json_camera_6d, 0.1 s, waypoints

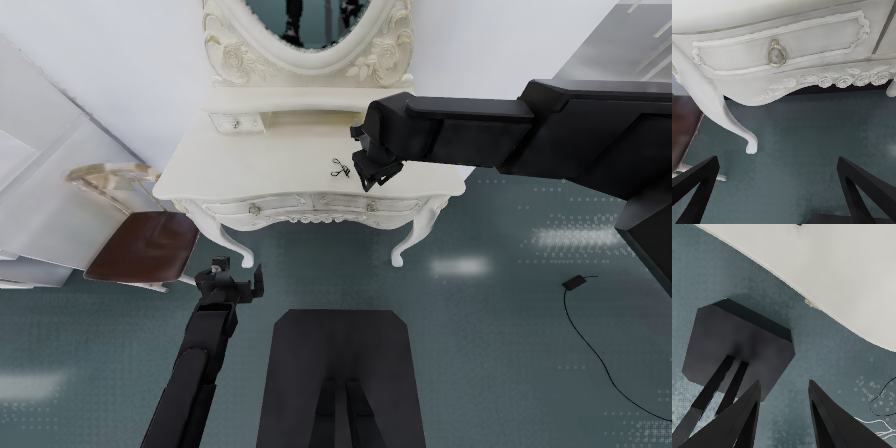R 92 -98 465, 0 49 87, 88 -42 24, 40. L -262 120 513, -12 -48 87, 99 5 16, 99. Base. Camera 466, 0 -49 -87
{"right": {"position": [0.092, -0.098, 0.465], "rotation": [-0.480, -0.763, 0.433, 0.878, -0.416, 0.239], "gripper": 0.040}, "left": {"position": [-0.262, 0.120, 0.513], "rotation": [0.119, -0.877, -0.465, 0.986, 0.047, 0.162], "gripper": 0.099}, "base": [0.000, 0.000, 0.000]}

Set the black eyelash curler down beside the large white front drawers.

{"right": {"position": [0.092, -0.097, 0.465], "rotation": [-0.481, -0.762, 0.434, 0.877, -0.415, 0.243], "gripper": 0.040}, "left": {"position": [-0.262, 0.119, 0.514], "rotation": [0.120, -0.877, -0.465, 0.986, 0.049, 0.162], "gripper": 0.099}, "base": [0.005, 0.001, 0.000]}
